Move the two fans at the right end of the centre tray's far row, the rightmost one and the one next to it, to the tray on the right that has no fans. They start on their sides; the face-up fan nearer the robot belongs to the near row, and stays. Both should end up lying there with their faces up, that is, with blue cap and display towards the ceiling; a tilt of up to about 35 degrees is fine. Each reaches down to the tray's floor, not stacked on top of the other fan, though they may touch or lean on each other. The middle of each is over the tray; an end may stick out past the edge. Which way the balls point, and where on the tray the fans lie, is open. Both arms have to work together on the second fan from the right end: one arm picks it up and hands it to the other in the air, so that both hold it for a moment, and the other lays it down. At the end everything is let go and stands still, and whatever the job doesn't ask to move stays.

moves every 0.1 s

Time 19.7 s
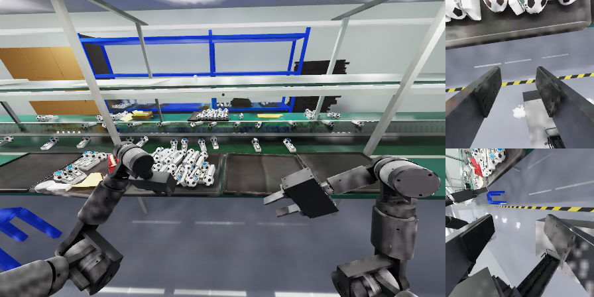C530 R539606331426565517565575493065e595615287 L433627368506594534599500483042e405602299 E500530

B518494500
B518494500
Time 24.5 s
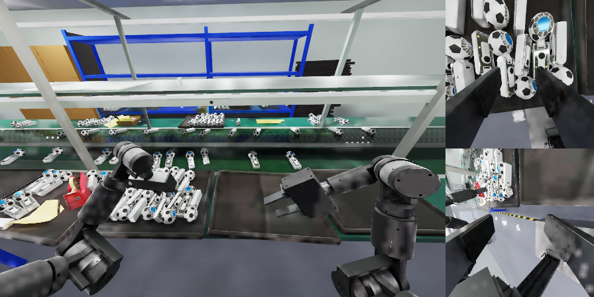C530 R542608330426565516565575494065e599617287 L436629366506594534599500484042e409604297 E500530

B519494500
B519494500
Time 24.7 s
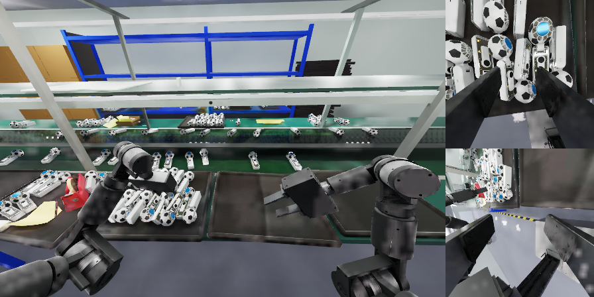C530 R538607332426565516565575493065e594616288 L431628369506594534599500484042e404603299 E500530

B519494500
B519494500
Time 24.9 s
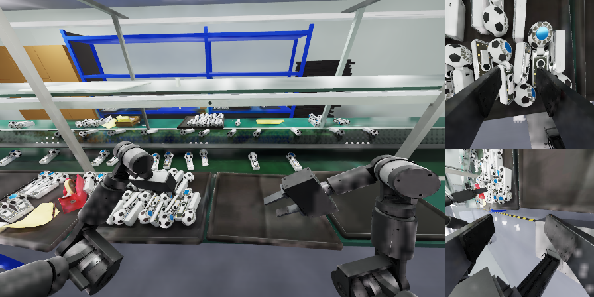C529 R536605329426565516565575494065e593614285 L430626365506594534599500484042e403601295 E500530

B519494500
B519494500
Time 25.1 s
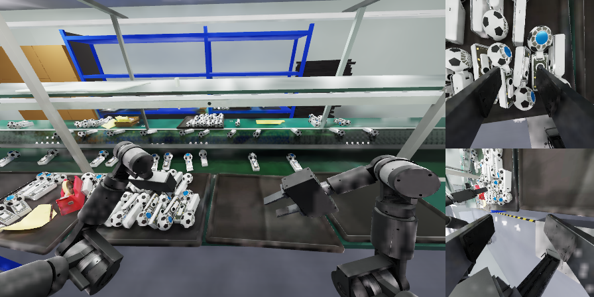C530 R538607331426565517565575493065e594615287 L432628367506594534599500483042e404602298 E500530

B518494500
B518494500
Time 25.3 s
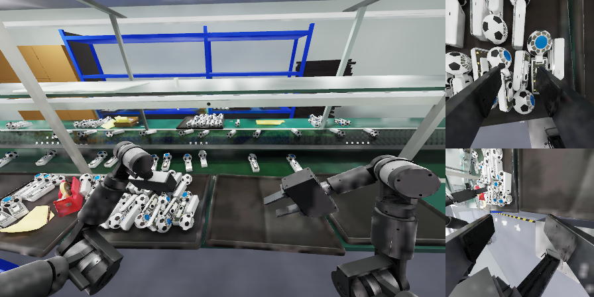C529 R539599333426565516565575493065e596608290 L433621370506594534599500484042e406595301 E500530

B518494500
B519494500
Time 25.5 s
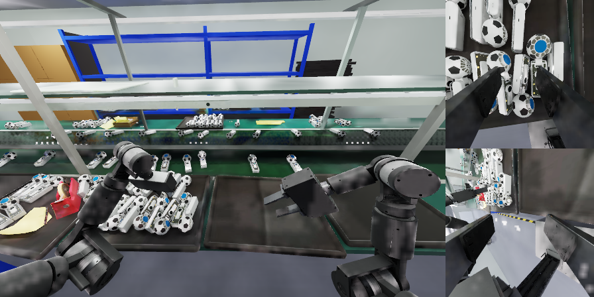C530 R540605331426565516565575494065e597614288 L433626367506594534599500485042e407601297 E500530

B519494500
B519494500
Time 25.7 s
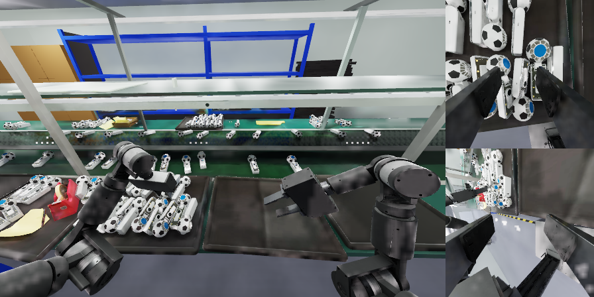C530 R540605331426565516565575494065e596614288 L433626367506594534599500484042e407601298 E500530

B519494500
B519495500
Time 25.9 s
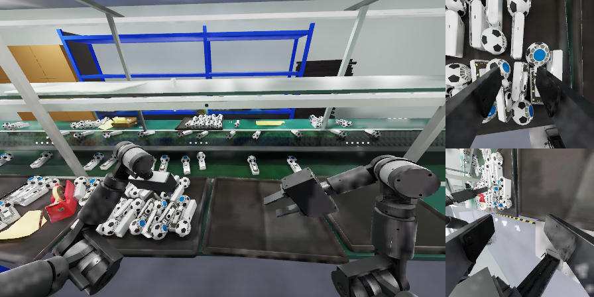C529 R541606328426565515565575494065e598615285 L434627363505594534599500485042e408601293 E500530

B519495500
B519494500
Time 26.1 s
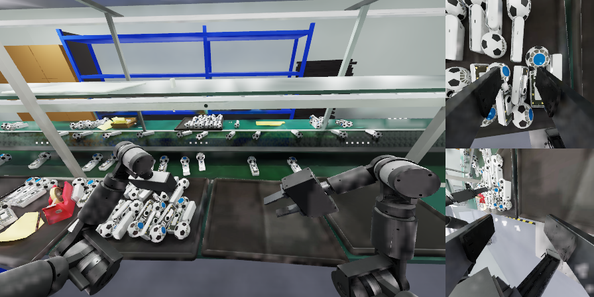C530 R539604333426565516565575494065e596612289 L432625368506594534599500484042e406599299 E500530

B519494500
B519494500
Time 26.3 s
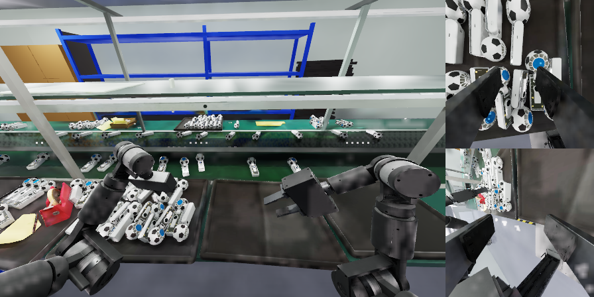C530 R540604333426565516565575493065e597613289 L434626369506594534599500484042e407600299 E500530

B519494500
B518494500
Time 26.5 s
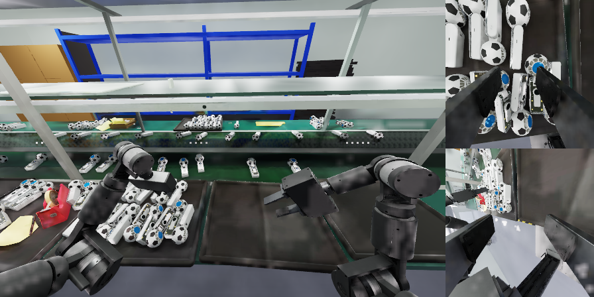C530 R540605331426565516565575493065e597614287 L434627368506594534599500484042e407601299 E500530

B518494500
B518494500
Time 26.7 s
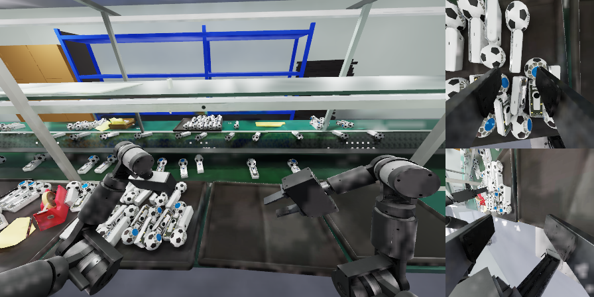C529 R539604333426565516565575494065e596613290 L432625369506594534599500484042e406600299 E500530

B514496500
B509497500
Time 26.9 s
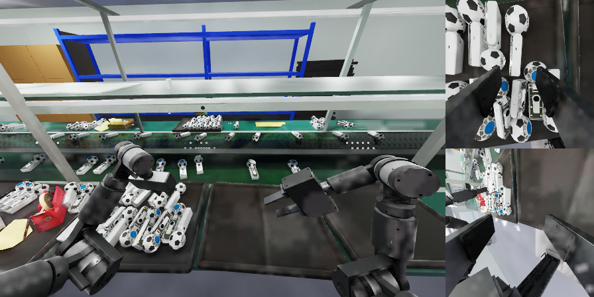C530 R539605332426565516565575494065e596614288 L433627368506594534599500484042e406601298 E500530

B505498500
hold
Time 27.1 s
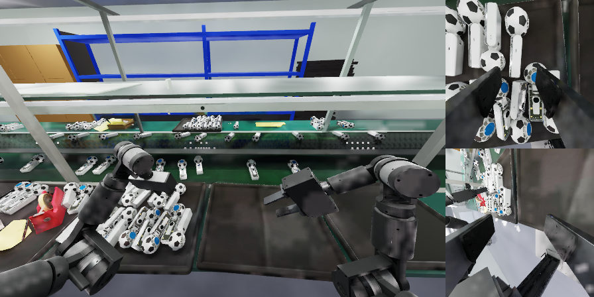C530 R539605332426565516565575494065e596614288 L433627367506594534599500484042e406601298 E500530

hold
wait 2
L500504504
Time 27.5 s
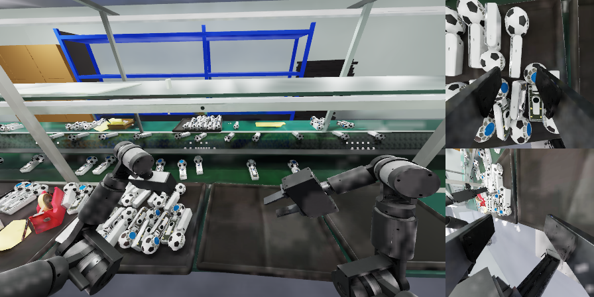C530 R539605332426565516565575494065e596614288 L433627368506594534599500484042e406601298 E500530

L500507508499501500500
L500513515499503499500
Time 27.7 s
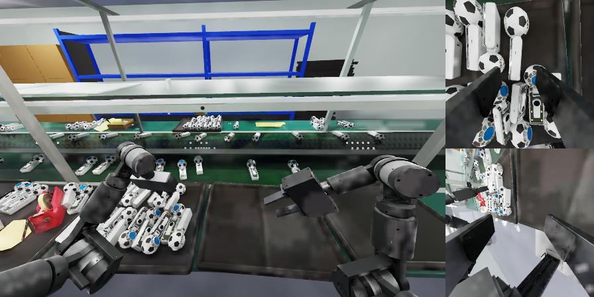C530 R539605332426565516565575494065e596614288 L433629370506594534598500483042e406601298 E500530

L500518521500503499500
L500521523500503499500e490493504
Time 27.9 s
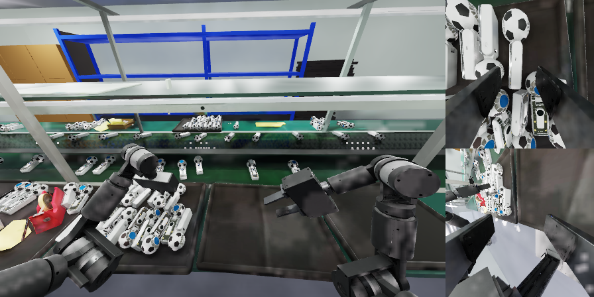C530 R539605332426565516565575494065e596614288 L433633375508594534598499481042e405600299 E500530

L501522524499503499500e490490505
L500522521499502499500
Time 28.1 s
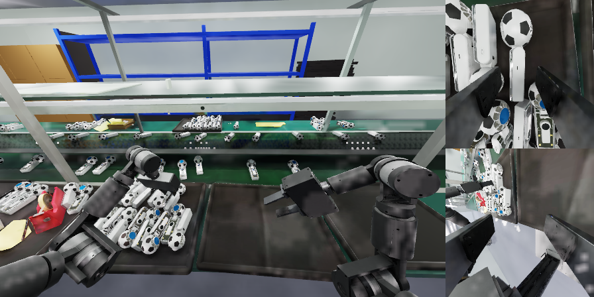C530 R539605332426565516565575494065e596614288 L433638380509594533598498479042e403598300 E500530

L501521517500502499500
L502521512
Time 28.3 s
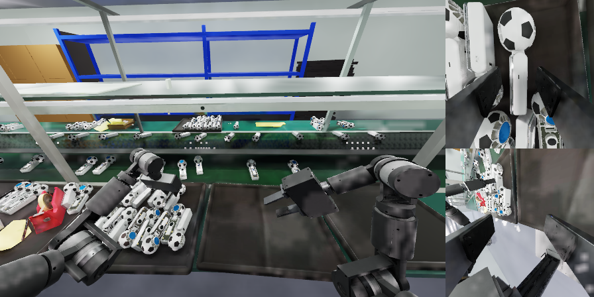C530 R539605332426565516565575494065e596614288 L433643383510594532597497478042e403597300 E500530

L502519509
L502517506
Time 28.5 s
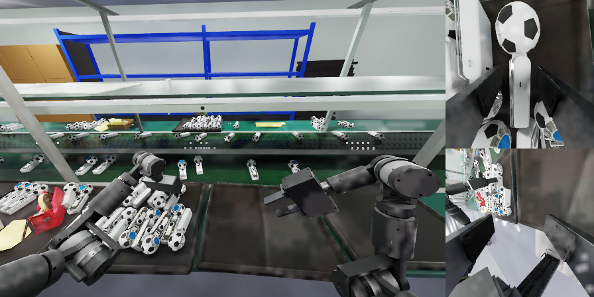C530 R539605332426565516565575494065e596614288 L434647385510594533597497478042e403597300 E500530

L502516505
L502511504
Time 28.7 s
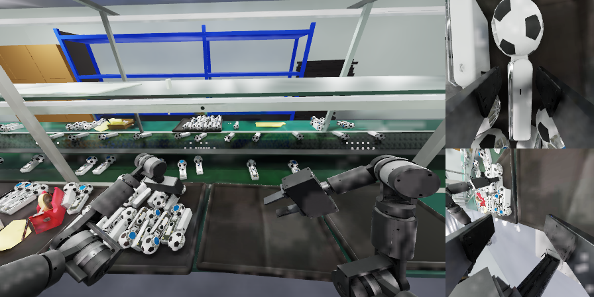C530 R539605332426565516565575494065e596614288 L434649386510594533597497478042e404597300 E500530

L501507502
L501503501500500500460e495498501
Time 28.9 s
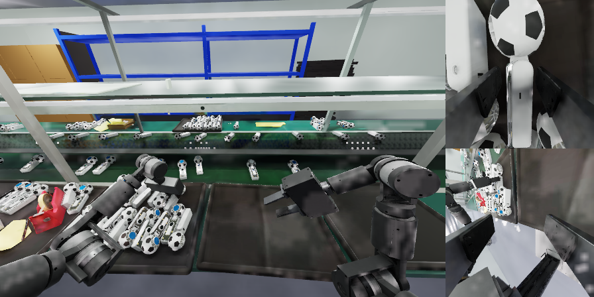C530 R539605332426565516565575494065e596614288 L434651386510594533597497477036e404597300 E500530

L500501500500500500460e495497501
L500500500500500500470
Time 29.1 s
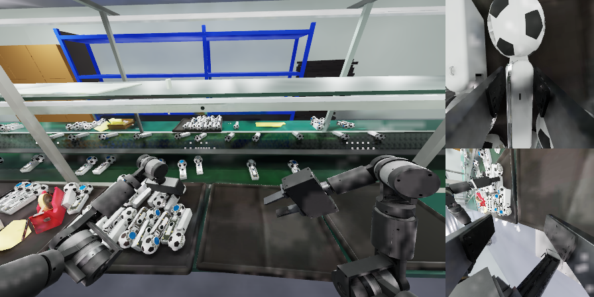C530 R539605332426565516565575494065e596614288 L435651386510594533597497477030e403597301 E500530

L500499500500500500470
L500499500500500500471
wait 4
L500495500
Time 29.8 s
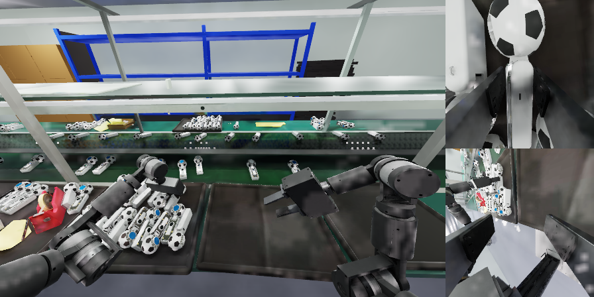C530 R539605332426565516565575494065e596614288 L435651386510594533597497477030e403597301 E500530

L500490500
L500477500
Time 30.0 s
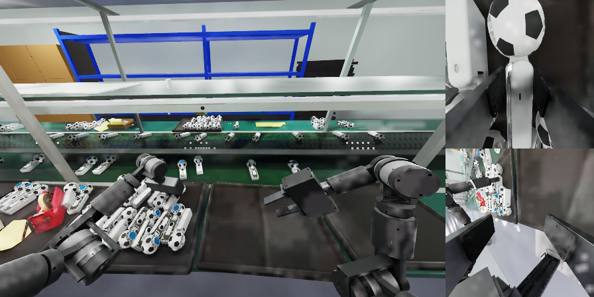C530 R539605332426565516565575494065e597614288 L435648386510594532597498477029e403596301 E500530

Re509499500 L500465501
Re511499499 L502459499501503500490
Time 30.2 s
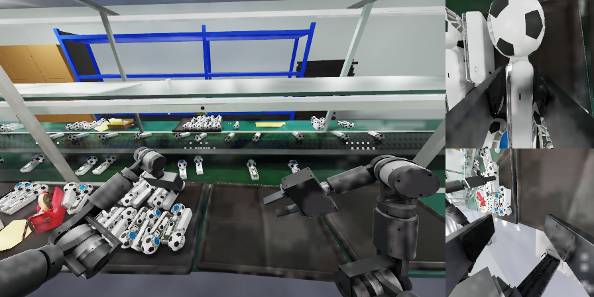C530 R539605332426565516565575494065e598614288 L435641386510594533597498476029e403592303 E500530

L504458496501506501490
L511470489503517504490
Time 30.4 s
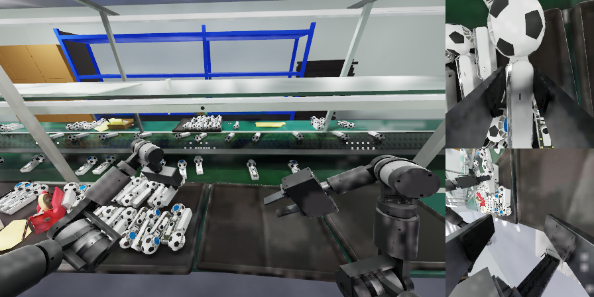C530 R539606332426566516565575494065e599614288 L436632385511594533595500469029e403590304 E500530

L517482483505526506490
L520492477504531506490
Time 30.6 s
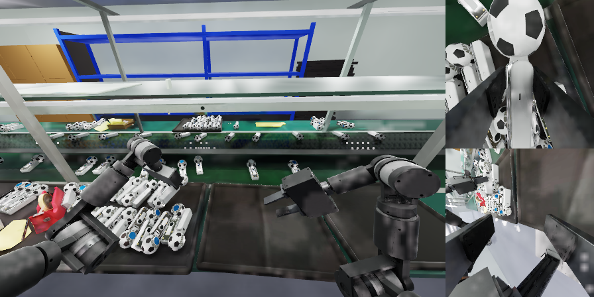C530 R539605332426565516565575494065e599614288 L440629381514593534586505449029e401591303 E500530

L521495475505533507490
L521497475505534507490
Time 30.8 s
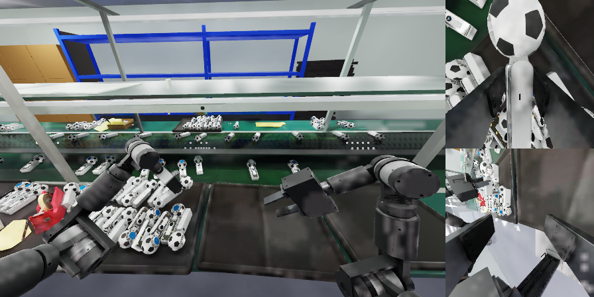C530 R539605332426565516565575494065e599614288 L445628375518592534570512429029e399593302 E500530

Re508499500 L521497475505534507490
Re509499500 L522496474505534507490
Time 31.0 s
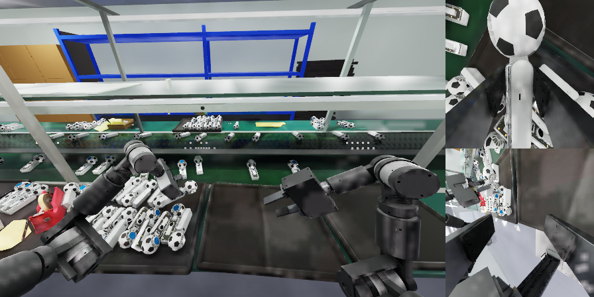C530 R539605332426565516565575494065e600614288 L450627370521592532548519414029e398594302 E500530

L522496474505534507490
L521496475506534507490
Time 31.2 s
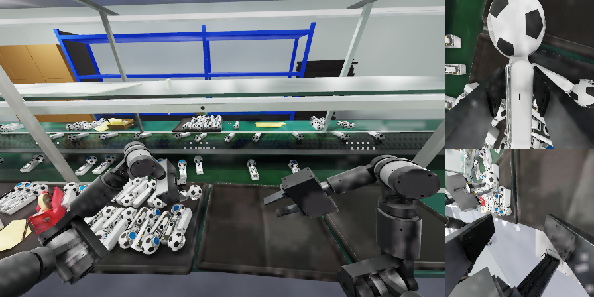C530 R539606332426565516565575494065e601614288 L454626364524592530523525406029e397594302 E500530

L521496475506534507490
L521497475505534507490
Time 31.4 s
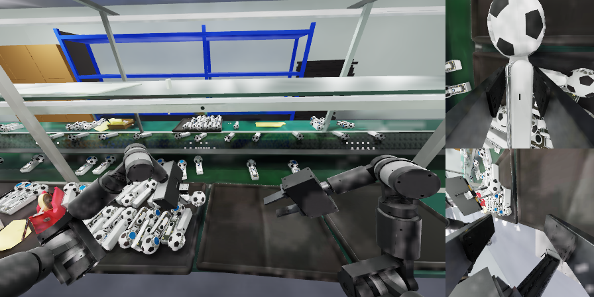C530 R539606332426565516565575494065e601614288 L459626358527593527497529404029e396593302 E500530

L522496475505534505490
L522496475506533501490
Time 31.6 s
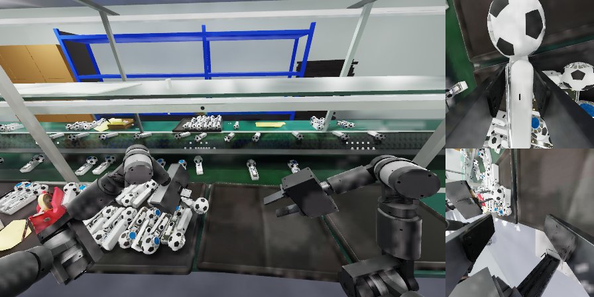C530 R539605332426565516565575494065e601614288 L464625353530592524471533410029e395593302 E500530

L522497475506533497490
L521498475506534495490
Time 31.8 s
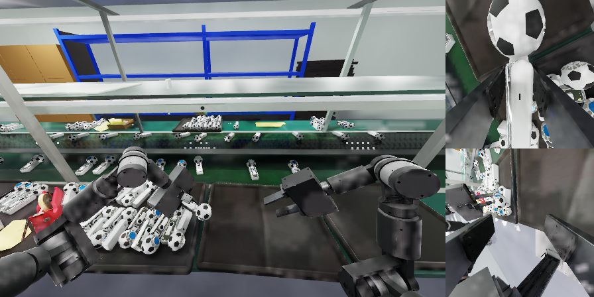C530 R539605332426565516565575494065e601614288 L468625348538590519450538422029e394593302 E500530

L521498475506534494490
R494500500 L522498475505534494490
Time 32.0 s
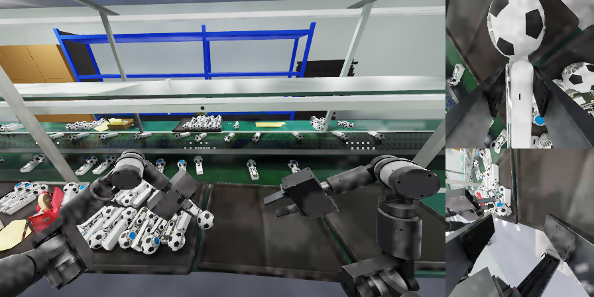C530 R539606332426565516565575493065e601614288 L473625342546588512433543440029e392594301 E500530

R489501501 L522497475505533493490
R477503501 L521497474505533493490
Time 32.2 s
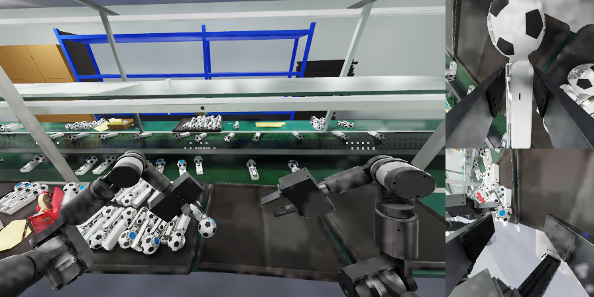C530 R536606332426565516565575494065e599614288 L477624337552585503422549461029e392595301 E500530

R467504501 L521498474505534494490
R461504501e489499500 L522497475505534494490
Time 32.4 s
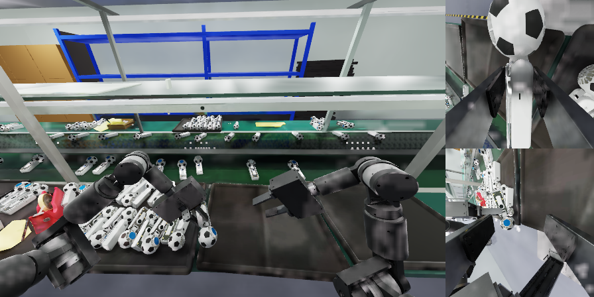C530 R528607332426565516565575494065e596614287 L482625331555583492417553484029e394595301 E500530

R459505501e491498500 L522496475505533493490
R462505501 L521497475504532494490
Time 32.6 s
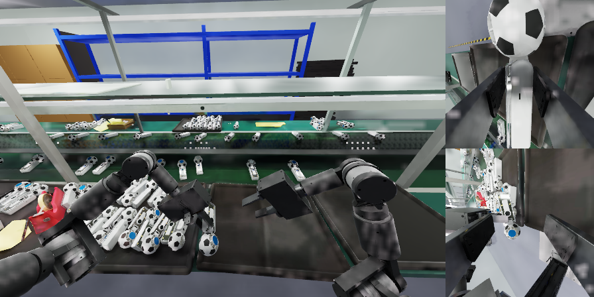C530 R520608332426565516565575494065e594614288 L486624326556581481419558507029e398593302 E500530

R463504501 L520497476504532495490
R473503501 L515496482503523496490
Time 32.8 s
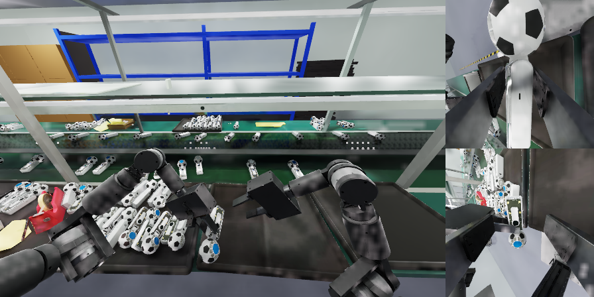C530 R512609332426565516565575494065e591614288 L490624321554580472424560526029e402591304 E500530

R483502500e505495504 L510497488502514497490
R492500500e510496504 L504499494501507498490
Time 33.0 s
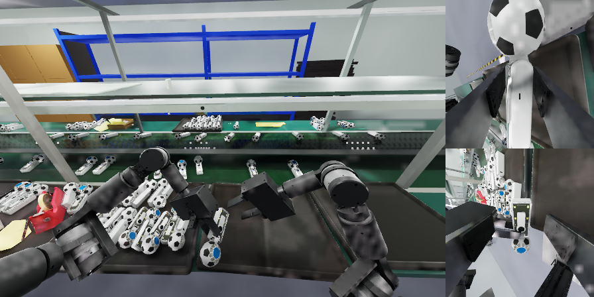C530 R509609332426565516565576494065e591613288 L492623319553579469428561534029e405590304 E500530

hold
hold
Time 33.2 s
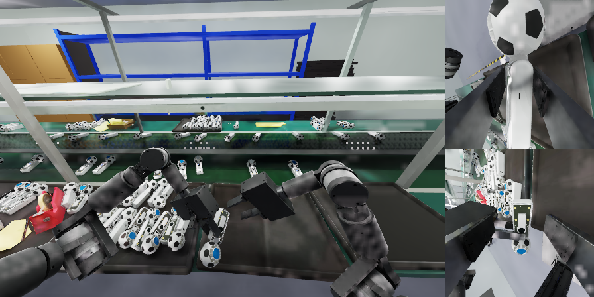C530 R509609332426565516565576494065e592613288 L492623319553579468429561534029e405590304 E500530

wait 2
R497503501
R494506501
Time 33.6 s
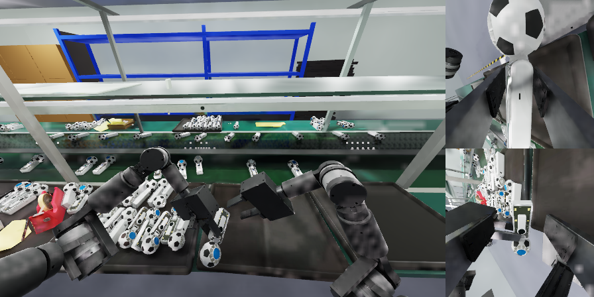C530 R509610333426565516565576493065e591613288 L492623319553579468429561534029e405590304 E500530

R489512501
R484517501e505503496
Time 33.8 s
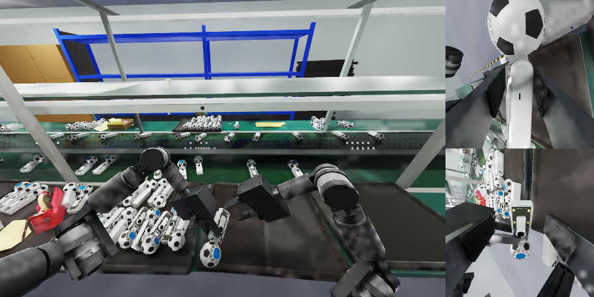C530 R506613333426565516565576494065e591614287 L492623319553579468429561534029e405590304 E500530

R482519501e507502498
R483519502
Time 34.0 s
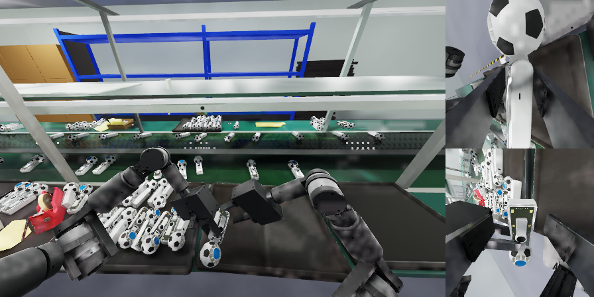C530 R502617333426565516565576494065e592614287 L492623319553579468429561534029e405590304 E500530

R485515502
R487512502
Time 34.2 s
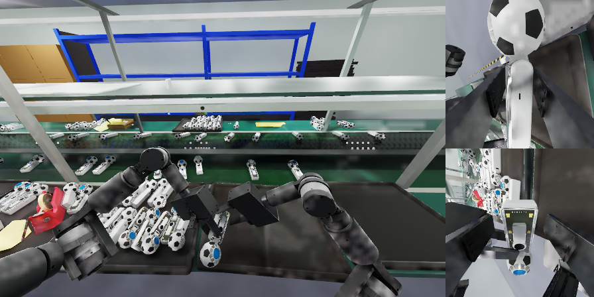C530 R499620334426565516565575493065e591615286 L492623319553579468429561534029e405590304 E500530

R491508502e505497503
R494505501e509495505
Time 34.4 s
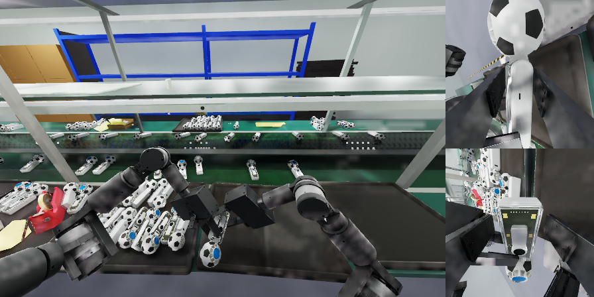C530 R497622333426565516565576494065e592615286 L492623319553579468429561534029e405590304 E500530

R498502501500500500460
R500500501500500500460
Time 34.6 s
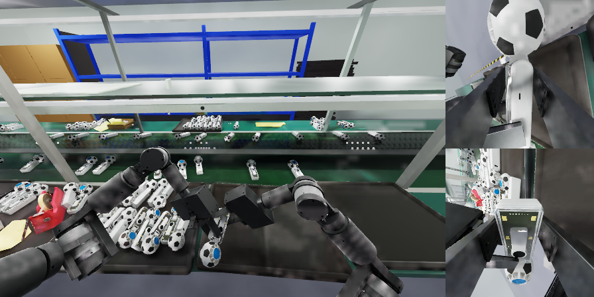C530 R496622334426565516565576494042e593614286 L492623319553579468429561534029e405590304 E500530

R500499501500500500460
R500499500500500500460
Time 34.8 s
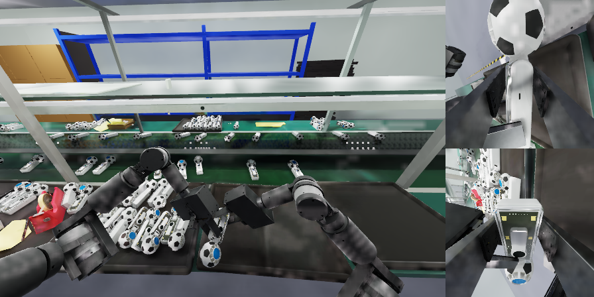C530 R496622334426565515565576494042e593614286 L492623319553579468429561534029e405590304 E500530

R500500500500500500460
R500500500500500500460
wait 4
L500500500500500500515
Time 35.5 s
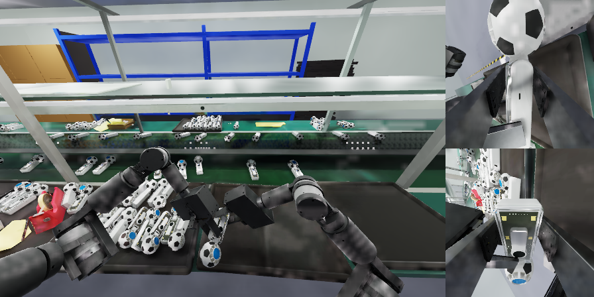C530 R496622334426565515565576494042e593614286 L492623319553579468429561534032e405590304 E500530

L501500500500500500515
L500499501500500500509
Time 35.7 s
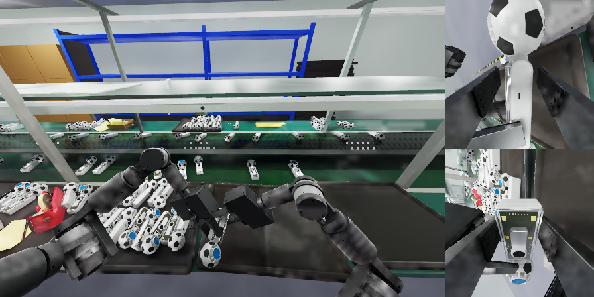C530 R496622334426565515565576494042e593614286 L492623319553579468429561534045e405590304 E500530

L500499501
hold
